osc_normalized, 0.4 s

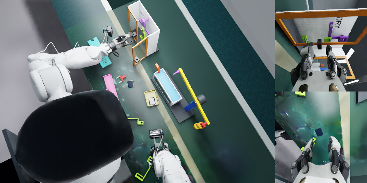R 270 -162 107, 9 24 -97, 95 -32 0, 50. L 421 481 113, 100 5 0, 0 -1 100, 39. Camera 187 -75 1213, 10 21 -97, 90 -45 0

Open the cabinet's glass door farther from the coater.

[0.000, 0.000, 0.000, 0.000, 0.000, 0.000, 0.18, 0.052, 0.001, 0.001, -0.006, -0.003, -0.012, 0.43]
